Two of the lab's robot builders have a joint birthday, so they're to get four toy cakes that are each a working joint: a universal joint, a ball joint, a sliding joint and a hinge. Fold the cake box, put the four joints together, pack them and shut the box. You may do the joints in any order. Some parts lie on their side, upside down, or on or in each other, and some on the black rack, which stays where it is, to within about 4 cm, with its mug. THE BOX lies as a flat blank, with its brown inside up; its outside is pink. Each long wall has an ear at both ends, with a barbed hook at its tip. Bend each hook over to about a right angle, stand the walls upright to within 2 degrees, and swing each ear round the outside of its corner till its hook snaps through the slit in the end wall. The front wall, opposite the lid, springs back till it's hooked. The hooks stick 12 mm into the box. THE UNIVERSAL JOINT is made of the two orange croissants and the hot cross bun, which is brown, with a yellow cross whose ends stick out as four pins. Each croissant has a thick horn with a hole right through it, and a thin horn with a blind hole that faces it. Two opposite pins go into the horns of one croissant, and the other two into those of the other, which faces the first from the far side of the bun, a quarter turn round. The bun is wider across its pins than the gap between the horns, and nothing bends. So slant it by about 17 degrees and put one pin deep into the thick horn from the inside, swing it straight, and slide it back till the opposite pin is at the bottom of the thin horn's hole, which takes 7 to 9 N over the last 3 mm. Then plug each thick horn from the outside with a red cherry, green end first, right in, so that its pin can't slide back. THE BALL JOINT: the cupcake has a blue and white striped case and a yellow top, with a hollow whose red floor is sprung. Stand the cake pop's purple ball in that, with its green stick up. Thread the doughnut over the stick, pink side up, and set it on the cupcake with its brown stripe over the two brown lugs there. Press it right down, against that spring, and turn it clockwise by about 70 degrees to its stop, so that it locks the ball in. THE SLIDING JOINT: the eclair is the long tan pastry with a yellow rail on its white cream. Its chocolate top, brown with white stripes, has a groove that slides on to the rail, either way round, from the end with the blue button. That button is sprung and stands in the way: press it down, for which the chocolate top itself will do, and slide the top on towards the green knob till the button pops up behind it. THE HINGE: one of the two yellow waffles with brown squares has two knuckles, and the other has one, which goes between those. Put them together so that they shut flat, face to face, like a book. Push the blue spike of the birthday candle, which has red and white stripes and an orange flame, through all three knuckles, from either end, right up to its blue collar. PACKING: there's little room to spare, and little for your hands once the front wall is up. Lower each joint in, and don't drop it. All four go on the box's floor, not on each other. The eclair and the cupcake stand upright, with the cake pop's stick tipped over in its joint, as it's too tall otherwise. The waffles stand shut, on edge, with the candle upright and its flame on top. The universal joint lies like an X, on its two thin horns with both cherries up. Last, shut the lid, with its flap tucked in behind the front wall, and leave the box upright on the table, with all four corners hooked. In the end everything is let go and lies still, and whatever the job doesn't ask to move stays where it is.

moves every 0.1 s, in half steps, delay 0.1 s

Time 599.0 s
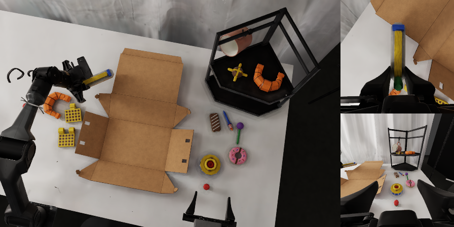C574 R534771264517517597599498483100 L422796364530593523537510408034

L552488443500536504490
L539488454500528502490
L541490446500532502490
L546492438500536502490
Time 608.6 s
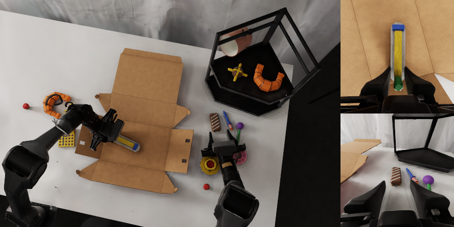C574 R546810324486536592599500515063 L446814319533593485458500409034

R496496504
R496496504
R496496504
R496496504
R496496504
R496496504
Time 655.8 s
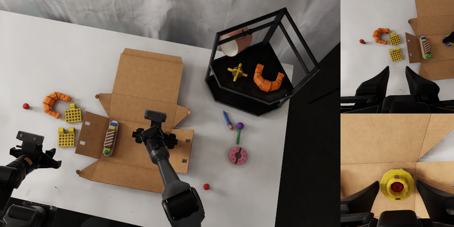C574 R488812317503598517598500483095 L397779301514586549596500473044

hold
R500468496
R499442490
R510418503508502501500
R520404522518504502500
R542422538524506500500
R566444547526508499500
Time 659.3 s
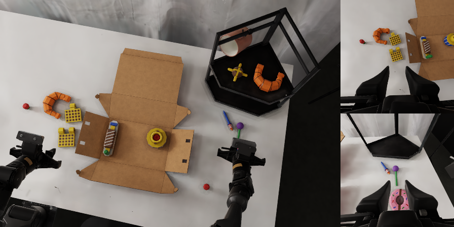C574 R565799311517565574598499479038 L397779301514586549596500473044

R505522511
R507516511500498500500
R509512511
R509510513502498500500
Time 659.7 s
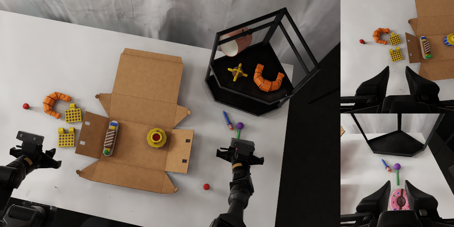C574 R564804312514567573598500482038 L397779301514586549596500473044

R509508515
R509506515502498500500
R511500513
R511494509
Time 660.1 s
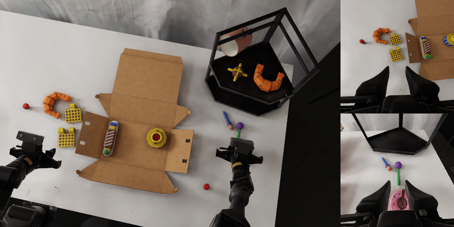C574 R564806313512567573599500483038 L397779301514586549596500473044

R509492507
R509494507
R509492507
R509492507
R510492505
R509492507
R509492507
R509492507
R511492507
R509492507
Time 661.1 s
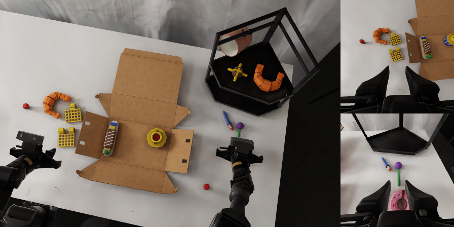C574 R564806313512567573599500484038 L397779301514586549596500473044

R510494505
R508496503
R508496503
R508496503
R508496503
R508496503
R506496503
R504498502
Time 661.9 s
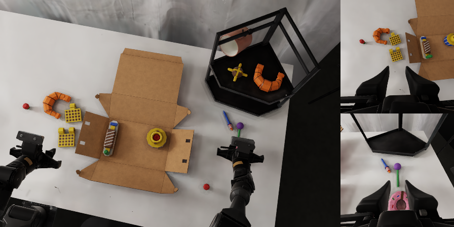C574 R565805314513566574599500483038 L397779301514586549596500473044

hold
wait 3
R502510516
R503520528502502500500
R503526534
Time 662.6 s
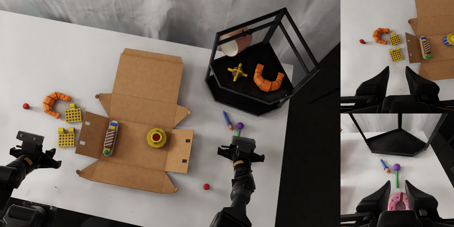C574 R566807315513566574598500482038 L397779301514586549596500473044

R499520530
R497516526
R498512522
R496512518
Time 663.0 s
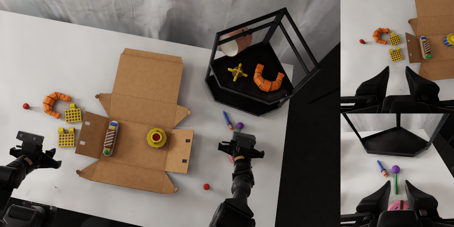C574 R567811320514566574598501481038 L397779301514586549596500473044

R495506512
R495506512
R496506516
R496508518
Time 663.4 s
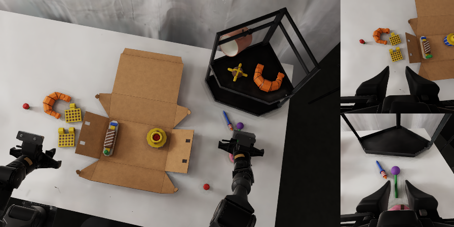C574 R568812321514566574598501481038 L397779301514586549596500473044

R496508516
R495506510
R493502505
R493500505
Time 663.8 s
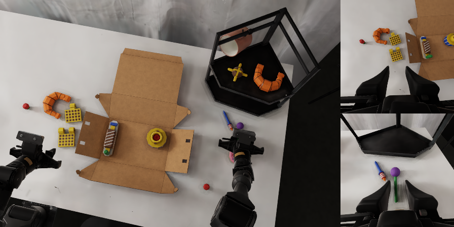C574 R568813323514566574598501481038 L397779301514586549596500473044

R492498503
R494498503
R494500503
R494498503
R494498503
R494498503
R494498503
R494498503
R494498503
R494498503
R494498503
R496500502
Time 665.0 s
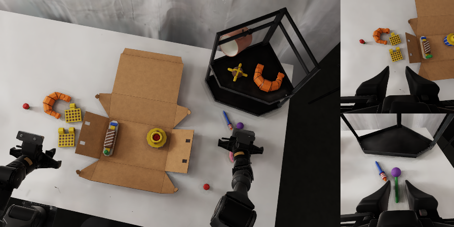C574 R567813323513566574598501482038 L397779301514586549596500473044

hold
hold
hold
R500500500500500500462
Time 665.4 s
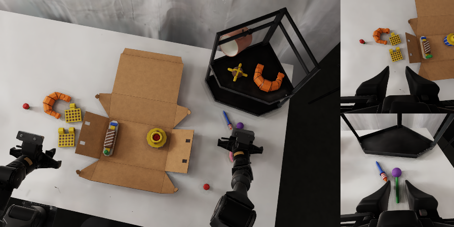C574 R567813323513566574598500482038 L397779301514586549596500473044

R500500500500500500462
R500500500500500500478
R500500500500500500495
R500500500500500500495
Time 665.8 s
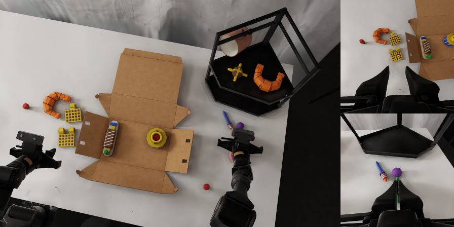C574 R567813323513566574598500482006 L397779301514586549596500473044

R500500500500500500495
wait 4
R498470498
R498442498
R509408509508506499495
R522386522515512495495
R532392527516526502495
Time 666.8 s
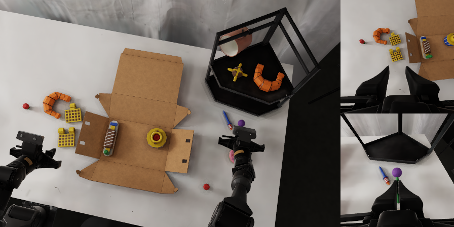C574 R568802325515563577598500480006 L397779301514586549596500473044

R537404528515536510495
R534428519512542517495
R531442513510544525495
R521456508507542529495
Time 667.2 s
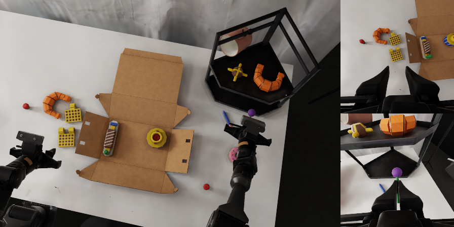C574 R573789331527558577592509462006 L397779301514586549596500473044

R514464505505540531495
R504472502505538535495
R496478502504536537495
R488484501502534538495
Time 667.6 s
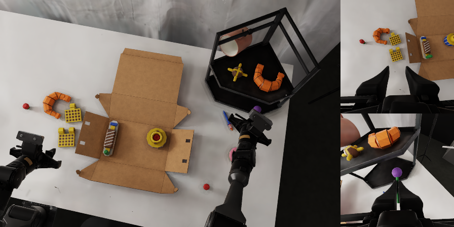C574 R574785332532561573579525445006 L397779301514586549596500473044

R482486500500532540495
R472490497498530542495
R466496497498528542495
R456500496496524542495
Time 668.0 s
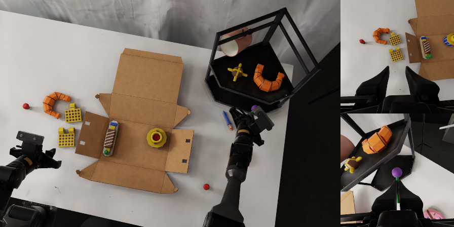C574 R570784333529568568562541432006 L397779301514586549596500473044

R452502497496524544495
R444504497494522546495
R438508494491520547495
R432512493489516547495
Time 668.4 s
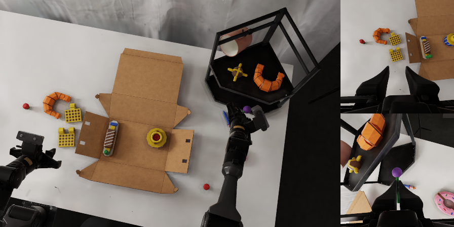C574 R561784334520575563541552425006 L397779301514586549596500473044

R429516491487514547495
R423516490485514549495
R419518490483512549495
R413516488481510548495
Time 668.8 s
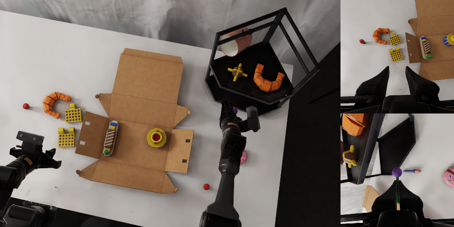C574 R549786333505581558522556420006 L397779301514586549596500473044

R409514485481508548495
R407512483481506548495
R405510481479506548495
R403506481479504546495
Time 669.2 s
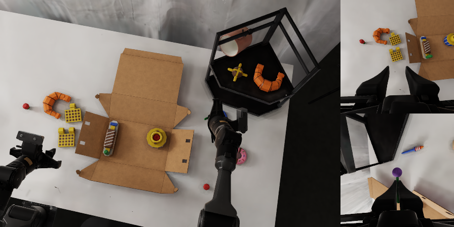C574 R534787332486585551505552415006 L397779301514586549596500473044

R404504479477502546495
R431504483483502532495
R434500479483500532495
R426498477480500536495
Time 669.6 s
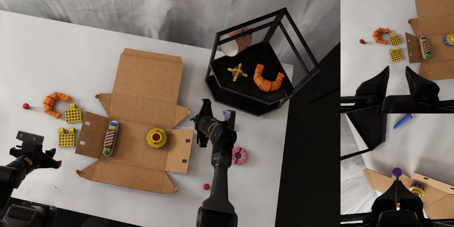C574 R522787330470584544494545411006 L397779301514586549596500473044

R440498480483500529495
R430494477481498532495
R424492475478496536495
R440492478481498528495
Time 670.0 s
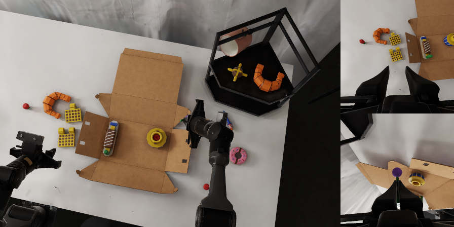C574 R511786328456581538487537408006 L397779301514586549596500473044

R432490473479496532495
R425488469476496536495
R440490472481496528495
R437490468479494530495
